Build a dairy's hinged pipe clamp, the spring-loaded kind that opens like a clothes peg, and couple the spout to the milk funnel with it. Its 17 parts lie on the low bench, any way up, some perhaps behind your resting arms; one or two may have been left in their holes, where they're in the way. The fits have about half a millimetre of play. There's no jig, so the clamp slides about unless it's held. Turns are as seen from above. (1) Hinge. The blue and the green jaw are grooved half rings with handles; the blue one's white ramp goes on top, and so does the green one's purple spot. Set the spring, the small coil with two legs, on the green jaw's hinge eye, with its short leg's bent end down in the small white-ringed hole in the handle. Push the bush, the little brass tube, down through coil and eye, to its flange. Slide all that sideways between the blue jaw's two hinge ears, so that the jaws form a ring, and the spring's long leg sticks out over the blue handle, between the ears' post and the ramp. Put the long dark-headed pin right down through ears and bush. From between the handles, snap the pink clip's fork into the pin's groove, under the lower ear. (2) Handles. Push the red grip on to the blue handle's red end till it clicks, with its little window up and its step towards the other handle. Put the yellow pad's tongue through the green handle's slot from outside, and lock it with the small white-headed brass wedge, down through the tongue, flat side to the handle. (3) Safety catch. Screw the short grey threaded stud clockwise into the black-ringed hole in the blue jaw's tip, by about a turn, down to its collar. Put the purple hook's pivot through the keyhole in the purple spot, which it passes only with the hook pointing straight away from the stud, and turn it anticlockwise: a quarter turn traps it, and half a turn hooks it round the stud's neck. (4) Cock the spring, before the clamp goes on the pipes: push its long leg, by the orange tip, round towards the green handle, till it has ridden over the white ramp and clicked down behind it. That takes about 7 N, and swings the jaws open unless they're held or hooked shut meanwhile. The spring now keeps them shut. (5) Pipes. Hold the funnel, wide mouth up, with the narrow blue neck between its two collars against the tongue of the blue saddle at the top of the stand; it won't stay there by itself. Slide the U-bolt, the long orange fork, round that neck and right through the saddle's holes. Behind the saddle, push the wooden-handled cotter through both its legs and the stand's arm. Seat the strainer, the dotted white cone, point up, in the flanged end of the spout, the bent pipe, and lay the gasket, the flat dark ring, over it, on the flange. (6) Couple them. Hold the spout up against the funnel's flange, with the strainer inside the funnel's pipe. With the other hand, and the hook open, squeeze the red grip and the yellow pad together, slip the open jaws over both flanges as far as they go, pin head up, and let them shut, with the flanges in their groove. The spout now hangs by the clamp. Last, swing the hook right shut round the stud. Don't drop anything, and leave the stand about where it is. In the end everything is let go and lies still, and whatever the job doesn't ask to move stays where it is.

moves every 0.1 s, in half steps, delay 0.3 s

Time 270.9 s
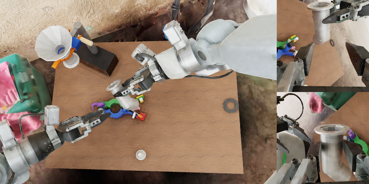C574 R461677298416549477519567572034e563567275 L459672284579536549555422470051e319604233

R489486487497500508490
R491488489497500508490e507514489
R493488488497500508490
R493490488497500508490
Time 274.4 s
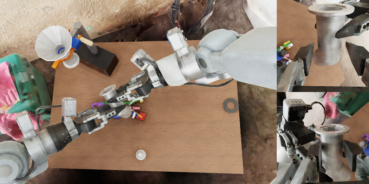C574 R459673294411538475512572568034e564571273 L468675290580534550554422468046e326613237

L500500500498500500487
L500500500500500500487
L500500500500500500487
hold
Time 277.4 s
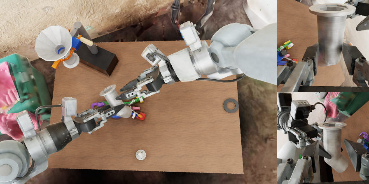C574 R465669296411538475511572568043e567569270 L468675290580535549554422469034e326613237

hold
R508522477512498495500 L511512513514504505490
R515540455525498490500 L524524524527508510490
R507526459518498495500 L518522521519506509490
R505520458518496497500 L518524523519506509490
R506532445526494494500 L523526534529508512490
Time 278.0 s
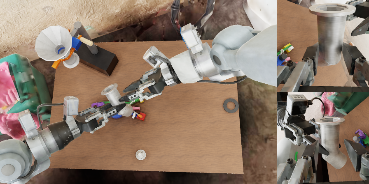C574 R469675292413545479515563576043e569568267 L471678292580533550555428458034e329615239

R500522440514494497500 L518520529523504508490
R493520424512490497500e520508468 L517514541523502506490
R493528408520486495500e523510460 L520514557533502510490
R485516409508488499500 L514506555527500506490
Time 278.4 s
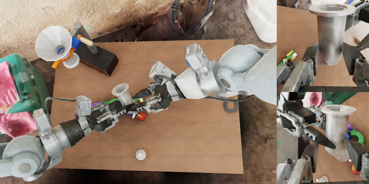C574 R473682291417554490520546587045e574567260 L475684292582531548556439445034e334620242

R478518391504486500507 L511502565527498506490
R479528371512480497500 L516506579535498510490
R475518369502482500500 L512498577527494506490
R467520354502480500500 L513494591529492506490
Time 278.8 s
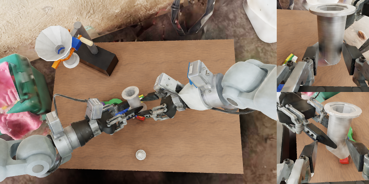C574 R478687291421562500523529593047e577567255 L479689293583530547555450433034e339623244

R462510360496480502500 L505486596524490502490
R456498361484484507500 L501478594514488497490
R448490367481484509500 L493470599510486497490
R448492367481484509500 L495470599508486497490
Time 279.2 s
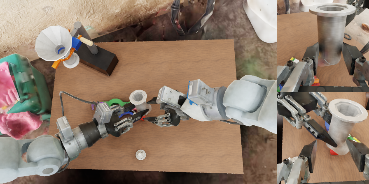C574 R482693288426567508522513597049e578567252 L483694291584528547554463424034e342626246

R457510347492480503500 L506482610522490502490
R457510347492480503500 L506482612522490502490
R451500349484486507500e509516479 L504476610512488499490
R500500500500500500500 L500500500500500500490
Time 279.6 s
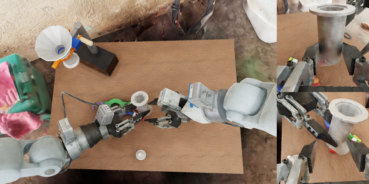C574 R482694288427568509520509597050e579567252 L483695291584527547554468422034e343627246

R500500500500500500500 L500500500500500500490
R478490477496494504500 L493486515
R485492481496496502500 L497484512
R491494493 L498490504
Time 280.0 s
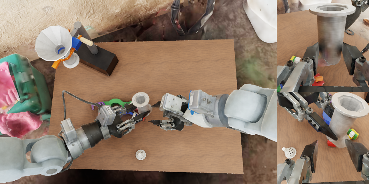C574 R484696288429570510520507598043e579568251 L483698291584529547554468422034e344627246

R494498494 L500492506
R494498494 L502492504
R493498492 L502494504
R517498479 L495492516
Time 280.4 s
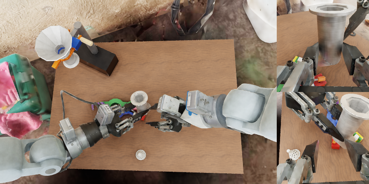C574 R483695286428569508519508598043e579567250 L482697293583529548555469423034e344627246

R538498465 L490490531
R518508449502496500500 L495492542506500502490
R486514441504494498514 L505500540512500503490
R467514428502492500500 L511502537514500503490
R478508451500494500496e503514488 L506502524508498501490
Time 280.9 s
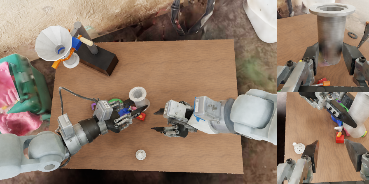C574 R488696281429570508518507598043e581567247 L481695298583528549555470422034e344626247

R480510451502496500488e503516486 L512504529512498503490
R476512452504494500490 L522506530518498505490
R474512440500494500500 L524506532516498505490
R478510451502494500500 L516510527512498503490
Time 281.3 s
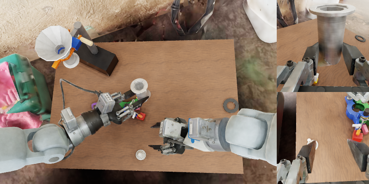C574 R483699271429570507513503599046e581569245 L483696303582525551556478420034e347628250

R486504469 L507506518508500501490
R487508481 L509506517508500503490
R487510487 L513504519510498503490
R489512485 L515504519510498503490
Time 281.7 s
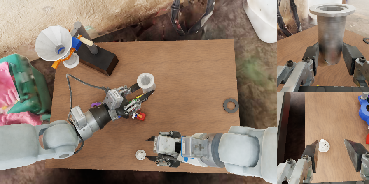C574 R480701262429571505509502600043e581571245 L487697309581521554557487419034e352630251

R493510488500498500500 L511506515508500503490
R493508490 L507504514508500501490
R493508492 L509502513508498501490
R493508492502498500500 L509506511506498502490
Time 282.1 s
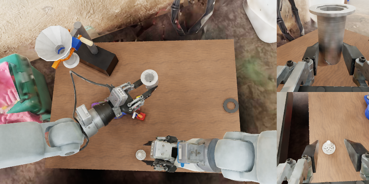C574 R478703259429571505509502600043e580573247 L489697312580519556558495419034e356632252

R493508492 L511506509506500502490
R496506494 L505504508
R498502498 L502502504
hold
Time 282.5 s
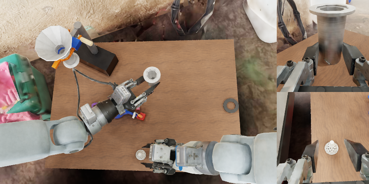C574 R477704258429571505508501600043e579574248 L491698315580517558559498419034e358633253

hold
hold
R492514505500502498479
R491526509502502498479
R490526507502500500486
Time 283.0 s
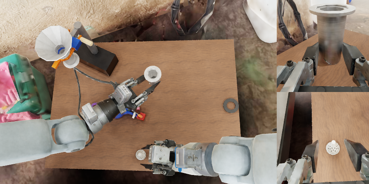C574 R477705258430571505508501600040e578576249 L491698315580517558559499419034e359633253

R496520504
R496514502
R494514500
R492514501
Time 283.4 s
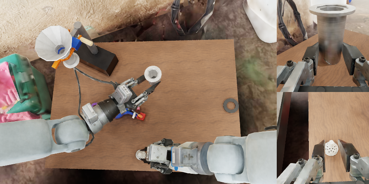C574 R475709259430571506508500600023e577579252 L491698315580517558559499419034e359633253

R492514501
R494514500
R496510500
R498506500
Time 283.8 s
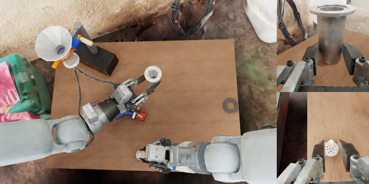C574 R474712259430571506508500600023e575581254 L491698315580517558559499419034e359633253

hold
hold
R498500500500502500478
R496500500500502500478
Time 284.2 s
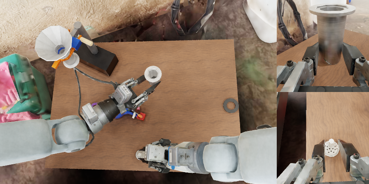C574 R474713259430571506508500600023e574582255 L491698315580517558559499419034e359633253

R498500500498500500488
R498498498498500500494
R498500500500500500494
R500500502500500500494
